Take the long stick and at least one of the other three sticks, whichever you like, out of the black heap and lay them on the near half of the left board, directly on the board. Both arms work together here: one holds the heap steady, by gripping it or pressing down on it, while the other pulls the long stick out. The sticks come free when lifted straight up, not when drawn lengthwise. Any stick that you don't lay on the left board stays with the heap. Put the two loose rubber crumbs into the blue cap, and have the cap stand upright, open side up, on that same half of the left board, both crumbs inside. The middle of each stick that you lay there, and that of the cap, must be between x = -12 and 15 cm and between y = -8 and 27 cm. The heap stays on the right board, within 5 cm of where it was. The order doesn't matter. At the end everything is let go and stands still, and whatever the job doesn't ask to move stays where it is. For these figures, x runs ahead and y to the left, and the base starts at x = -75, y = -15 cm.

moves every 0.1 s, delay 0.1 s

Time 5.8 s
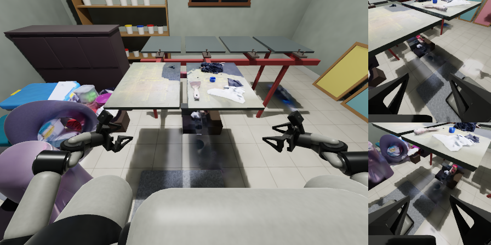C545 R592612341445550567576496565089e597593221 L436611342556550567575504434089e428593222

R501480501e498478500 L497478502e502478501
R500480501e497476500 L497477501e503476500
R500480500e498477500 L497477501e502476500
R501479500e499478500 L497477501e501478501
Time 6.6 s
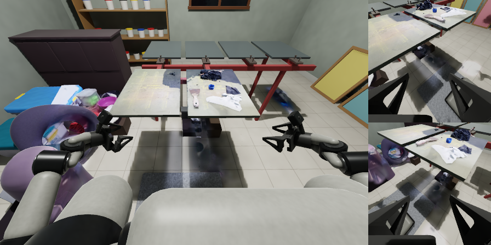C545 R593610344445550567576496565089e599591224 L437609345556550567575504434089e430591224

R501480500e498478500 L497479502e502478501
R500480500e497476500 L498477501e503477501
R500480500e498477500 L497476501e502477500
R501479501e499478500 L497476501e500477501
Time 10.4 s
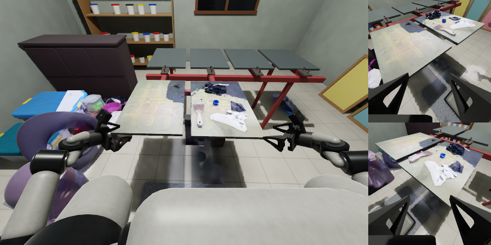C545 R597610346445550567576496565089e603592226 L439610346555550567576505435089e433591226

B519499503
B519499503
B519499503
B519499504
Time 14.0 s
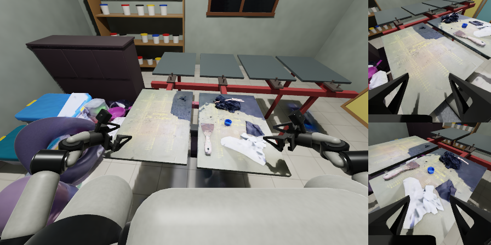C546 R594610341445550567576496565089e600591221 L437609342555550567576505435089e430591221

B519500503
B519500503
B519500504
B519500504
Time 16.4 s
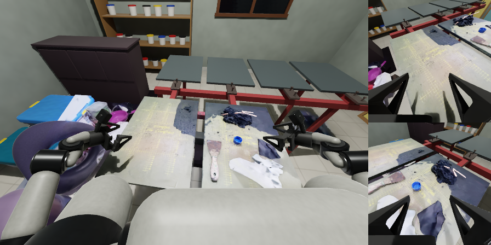C546 R593613343445550567576496565089e598595223 L435612344555550567576505435089e428594223

B519500503
B519500503
B519501504
B519501504
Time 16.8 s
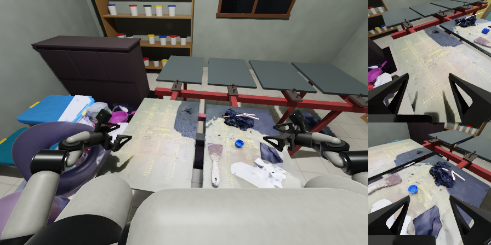C546 R592612341445550567575496565089e598594221 L434611341554550567576505435089e428593221

B519501504
B519500503
B519500503
B519500503
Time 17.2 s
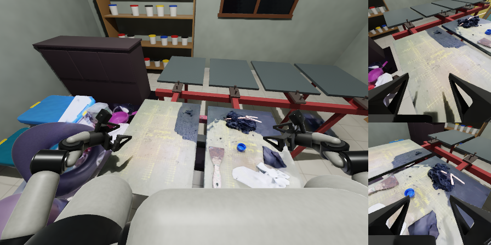C546 R593609342445550567576496565089e599591222 L436609343555550567576505435089e429591223

B520500503
B520500504
B519500504
B519500503
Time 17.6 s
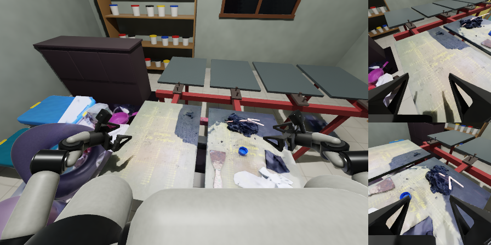C545 R597614344444550567575496566089e603596224 L439613343554550568576505435089e433595223

B514501502
B509501501
hold
hold
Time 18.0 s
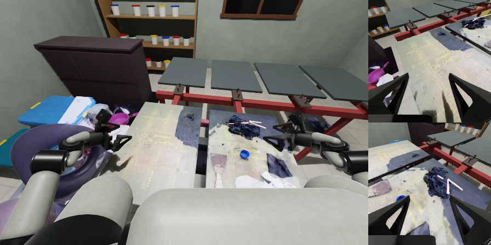C545 R592611344444550566575496566089e599592224 L435610343554550568576505436089e429592222

hold
hold
R501499504497502497460 L513499505499504501460
R502499507493504494460 L525499510498508502460
R501497510491504491460 L542497518497514503460
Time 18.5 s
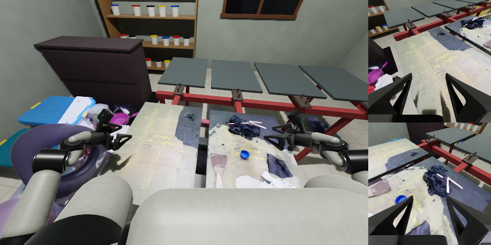C545 R593612344447553566577498564063e601592225 L438611343556551565574504433064e428591224

R502495511491504491479 L549495523497517504460
R503496511491504491495 L553493525497519505462
R504496511491505491500 L551493526498518506478
R503496512491505492500 L549493527499517506500
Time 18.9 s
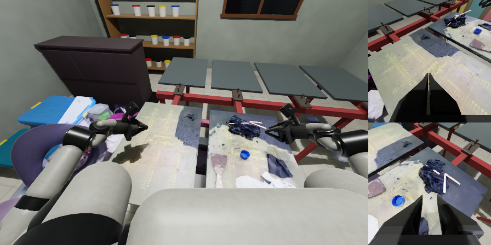C545 R593612348458568560581498559032e607587233 L460611351569556546555501417001e420585239

R503495512491504492500e520476529 L548492528499517506500
R505494512490504492500e519472530 L551489530500518506500e504476563
R506495511489505493500 L555485531501519506500
R505494512490506493500 L560484528501518504500
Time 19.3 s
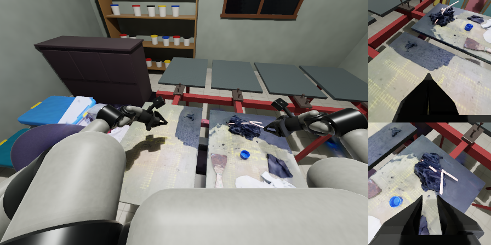C546 R597613351470580551584498554032e616580244 L485614360573564524532500405000e421577263

R505493512490505494500 L563486526501517503500
R505491513491505494500 L566491521500516502500
R507491513491506494500 L568492518500514501500
R505491514490506495500e501470535 L570492514500513500500
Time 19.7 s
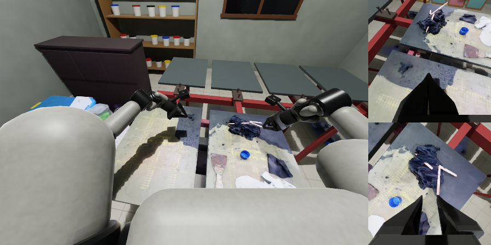C546 R598613354480590538588499548032e619571257 L509613369573568508511500401000e434576284

R507490515491506494500e498469535 L571493510500512499500
R505488515491506495500 L571494505500509498500
R505488515491506495500 L571496502500507497500
R503490514492505496500 L571499499500504497500
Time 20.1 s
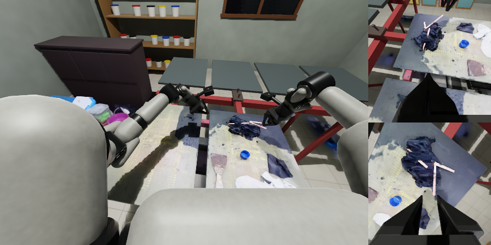C546 R600613357490597523591500541032e617561271 L536612373574567498498499400000e453575297

R501490513493504498500 L571499498501502496500
R501492509497503499500 L569498497501502496500
R500493505 L565499497501502496500
R499497502 L550498497501502497500
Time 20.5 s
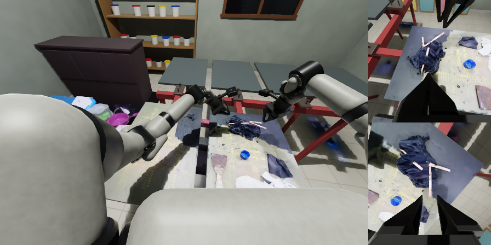C546 R601611361494599516593499537032e614554279 L563613373577564496496499400000e472575302

Re501489501 L538497496
Re501490501 L520498499
R501497502 L507499500
R502496503
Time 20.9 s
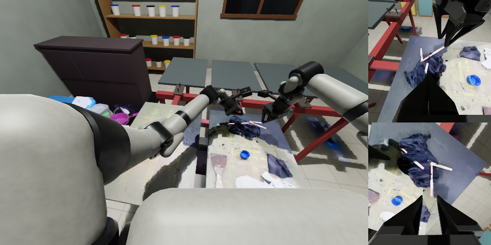C545 R597611361494599515593500537032e611552280 L573611373579561495495499400000e480572303

R498499500
hold
hold
hold
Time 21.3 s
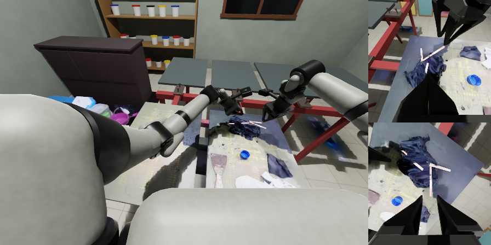C545 R597610361494599515593500537032e611552280 L573612373579562495495500400000e480572303

hold
hold
hold
hold
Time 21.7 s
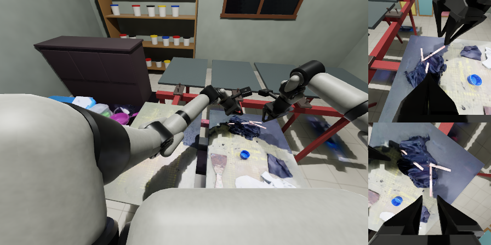C545 R597610361494599515593500537032e612552280 L573612373579562496495500400000e480572303

hold
R502509500502500501500 L501510499
R503519500504500502500 L503520499
R503528497 L502527498
R500530496e501505495 L504526497499501498500
R500523499e500499498 L502523499
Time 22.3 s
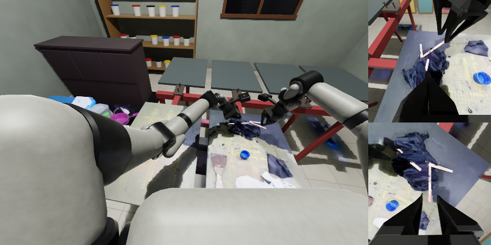C546 R601619361492598519593500536032e615557277 L576621373578563495493502400000e484574303

R500517500 L501519499
R502506503 L502508498
L502501499
hold
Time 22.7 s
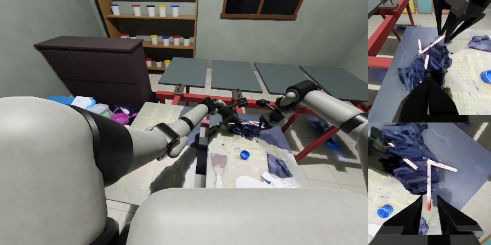C546 R602625360492598519593500536032e615557277 L576627373578562495492502400000e487574303

hold
hold
hold
hold
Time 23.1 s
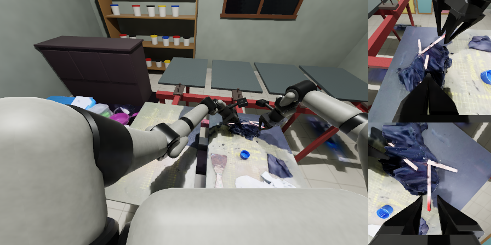C546 R601626361493598519593500536032e614557277 L576627373578562495492502400000e487574303

hold
hold
hold
L500502499
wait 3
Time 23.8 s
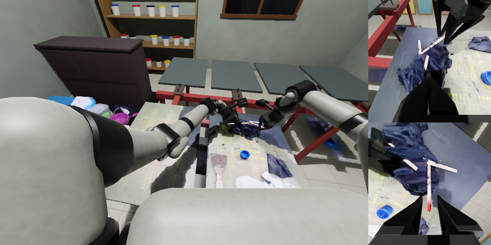C546 R601626361493598519593500536032e614557277 L577627373579561495493501400000e487574303

L499504500
L499505500
L499504499
L498503499
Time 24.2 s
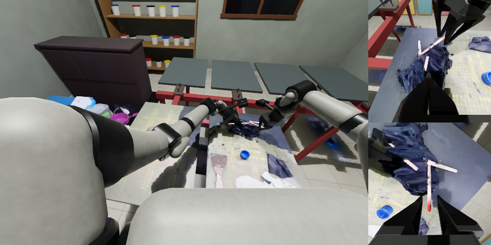C546 R601626361493598519593500536032e614557277 L578627373579561495492502400000e488574303

L498504500
L498504500
L498505499
L498504500
L498504500
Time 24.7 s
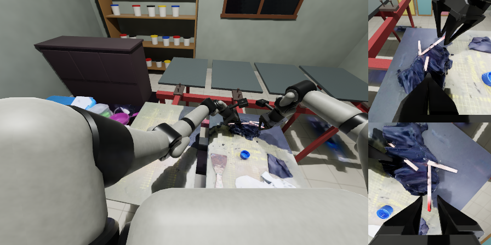C546 R601626361493598519593500536032e614557277 L578627373579561495492502400000e488574303

L497504500
L497504500
L497505500
L497505500
L497505500
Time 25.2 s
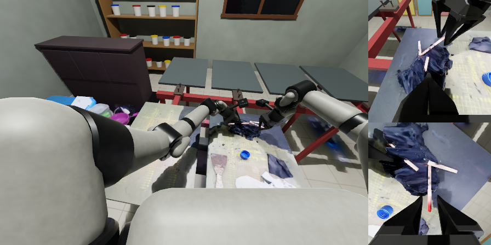C546 R601626361493598519593500536032e614557277 L578627373580560495492502400000e489574303

R500499499501500500468 L496505500
R500499500501500500468 L496505500
R499498499500500501483 L496505500
R500498500 L496505500
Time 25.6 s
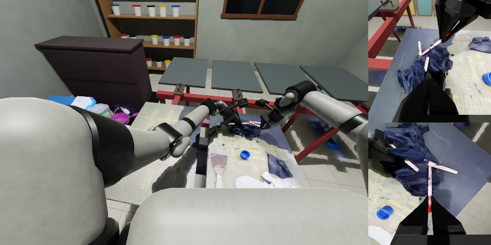C546 R601626361493598520593500536005e615557277 L578627373580560495492502400000e489574303

L496505500
L496505500
R500490499 L496505500
R500481499 L496505500
R500472499 L496505500
R501469501 L495505500
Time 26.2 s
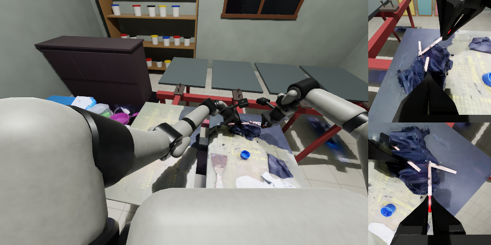C546 R601622361491598520593501536005e615555276 L578627373580560495492502400000e489574303

R501470501e503474501 L495505500
R501472500e503472501 L495505500
R505482502 L496505500
R505492502 L495506500
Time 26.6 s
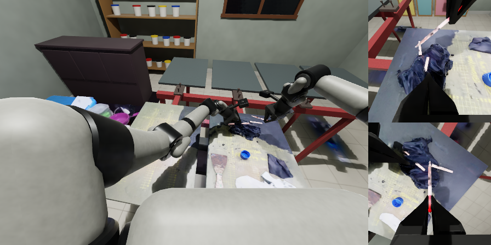C546 R600611361490598519593502537005e616548277 L578627373580560495492502400000e489574303

L495506500
R501502498 L495506500
L495506500
L496506500
L496506500
L495507500
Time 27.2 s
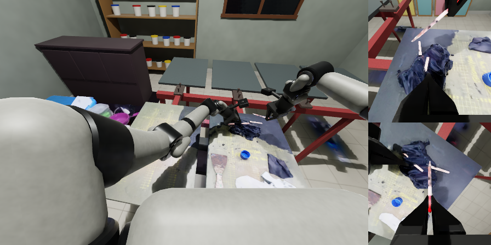C546 R601610361491598520593501536005e616547277 L578627373580560495492502400000e489574303

L495506500
L495506500
L496492500
L496478500
L484461502499500503500
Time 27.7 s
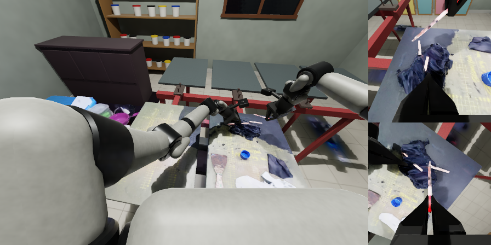C546 R601610361492598520593501536005e616547277 L577627372579562495493501400000e487574303

Re500489501 L477446503501502504500
R489501496501496500496e502486496 L457456505503504507500
R479498494504492501496 L442474504503506510500
R465498490505486502496 L430492503501505513540
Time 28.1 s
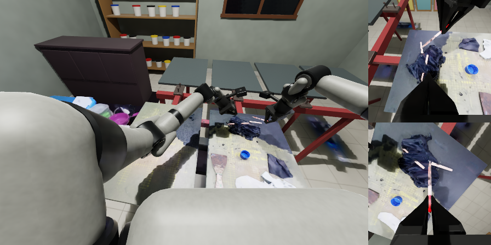C546 R599612359491598520592500539005e617545276 L565612373574567494490502401000e474572303

R457505482504483503496 L429496501500504513540
R453512477503481503496 L433491501501505512540
R455510478504481503496 L436486502502506511535
R455507479504482504496 L440486501503507510522
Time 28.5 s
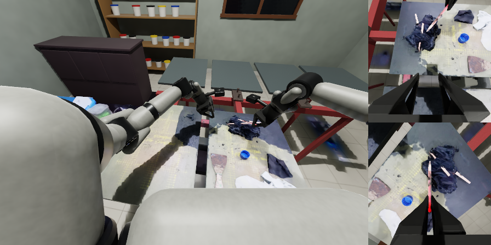C546 R581613353483596523579499561005e619543272 L536613373560580490485499401049e457567302

R454507478503482504496 L443489500503506510510
R453508478502481504496 L457490500502505508500
R452508478503481505496 L469489500502504506500
R452507479503481505496 L488489499501503502500
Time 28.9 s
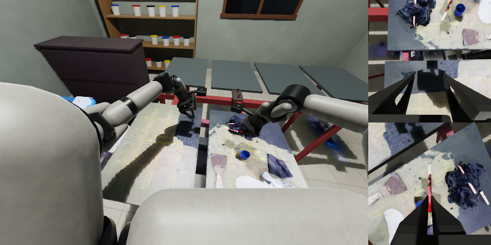C546 R563617344473594522561499579005e619544270 L514613374549587489481498402064e446561300

R450507478502481506496 L500489499501503500500e497485502
R449506478501481506496 L504490499e500485503
R448506478501481506496e492506510 L504490503
R448506478502480506496e490505512 L503491503
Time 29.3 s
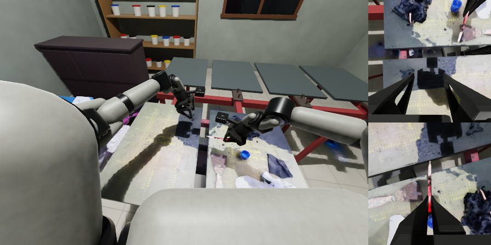C546 R544621335461591516538500593005e618548271 L512612373547587488478498402064e445558300

R450502482502481506496 L503491502
R452502484502481506496 L503492501
R450505478500480506496 L503494501
R451507478500481506496 L502496500
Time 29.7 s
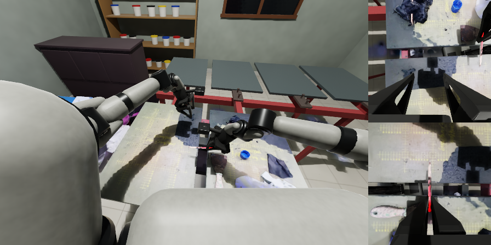C546 R525624327452587505511500599005e613553276 L512611374547587488478499402064e445557300

R450506479500481506496 L501498500e500491501
R456516481500483506496e479513519 Le500491501
R461526483500485505496e478517516 L498499501
R480529492500492502496 L497502500
